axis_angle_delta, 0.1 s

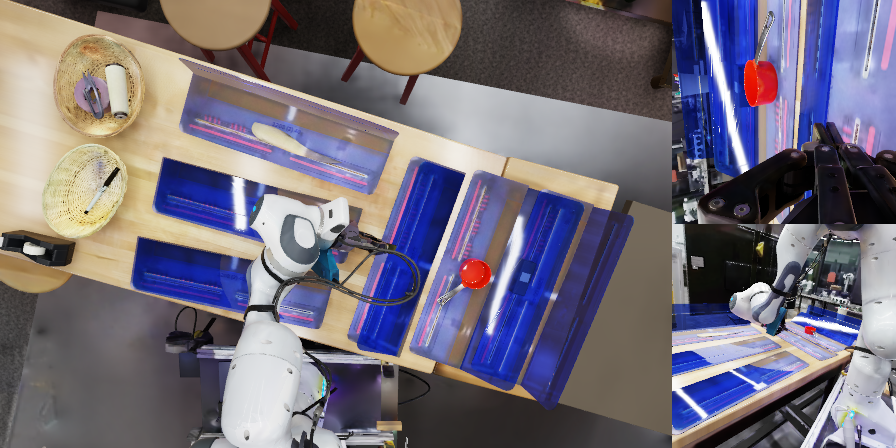R 423 -239 56, -32 -85 -43, 13 41 -90, 3. Camera 650 -110 1101, -16 0 -99, 0 -100 0

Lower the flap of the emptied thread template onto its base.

position: 0.6 0.3 -0.5; rotation: -0.95 0.03 0.30 5.0; gripper: 0.0
